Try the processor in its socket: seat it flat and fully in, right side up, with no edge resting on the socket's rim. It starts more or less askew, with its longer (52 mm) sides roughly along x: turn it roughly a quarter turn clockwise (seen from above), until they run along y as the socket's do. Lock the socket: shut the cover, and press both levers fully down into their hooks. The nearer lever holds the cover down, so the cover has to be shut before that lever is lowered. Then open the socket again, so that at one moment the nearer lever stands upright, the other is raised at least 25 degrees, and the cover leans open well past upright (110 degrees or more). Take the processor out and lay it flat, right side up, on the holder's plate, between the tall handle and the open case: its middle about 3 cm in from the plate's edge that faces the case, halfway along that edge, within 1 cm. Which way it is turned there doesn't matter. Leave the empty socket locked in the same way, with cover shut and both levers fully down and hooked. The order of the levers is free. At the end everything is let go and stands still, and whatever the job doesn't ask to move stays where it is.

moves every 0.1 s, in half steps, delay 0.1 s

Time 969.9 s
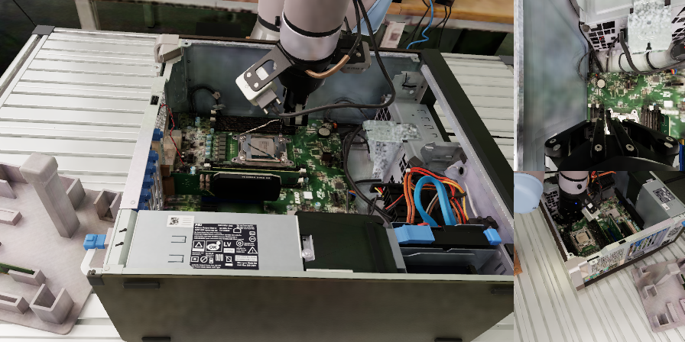C547 R523610379499597524502524403008

hold
hold
R498498499504496514492
R498498499511492528492
R497498500516488540492
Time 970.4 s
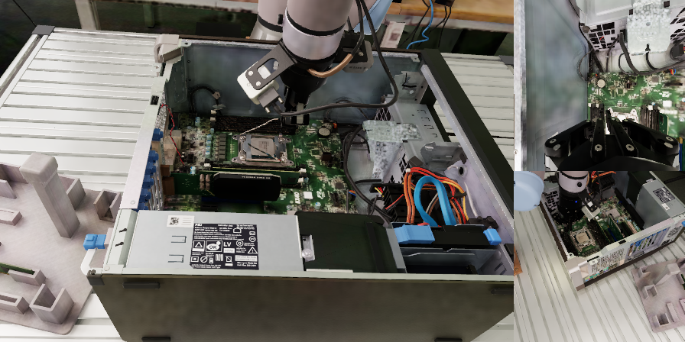C547 R523610379495596526502526403005

R497500500516488540500
R493500502509492526500
R489500501504498511500
R484494500
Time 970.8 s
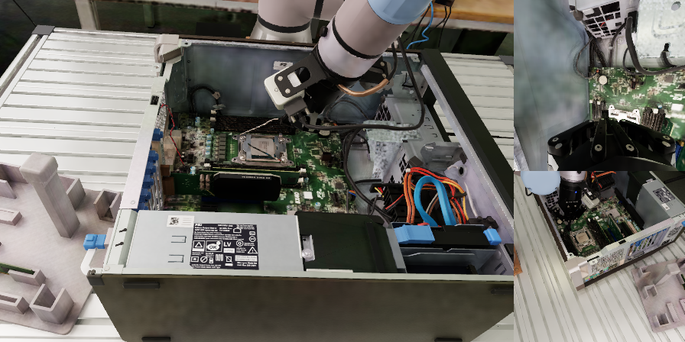C547 R522609380473591532502534406001

R487490500
R482482500
R479478500
R472476499
